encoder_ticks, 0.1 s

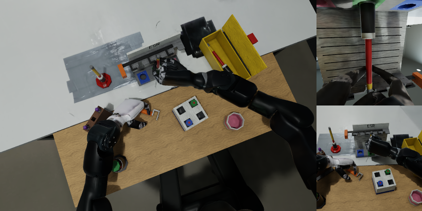R joints -55 -18 55 36 -117 12 -33, 595 43 122, 95 31 -7, -31 95 2, 8, tips 5 103 174, 7 133 189, -8 97 125, -27 96 127, -46 99 126. L joints -40 33 -26 10 23 -7 -54, 426 135 30, -49 -53 -69, 80 -58 -13, 31, tips 37 96 157, 40 151 167, 38 104 105, 57 107 99, 74 111 95. Camera 339 122 841, 15 -5 -99, -30 -95 0
1417,1839,2677,2453,713,2182,1675,8,5,103,174,7,133,189,-8,97,125,-27,96,127,-46,99,126,1594,2418,1757,2162,2315,1974,1432,31,37,96,157,40,151,167,38,104,105,57,107,99,74,111,95

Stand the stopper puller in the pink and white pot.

1412,1828,2676,2431,713,2160,1692,0,5,103,174,7,133,189,-8,97,125,-27,96,127,-46,99,126,1574,2415,1739,2145,2400,1976,1455,38,37,97,157,40,150,167,38,104,105,57,107,99,74,111,95
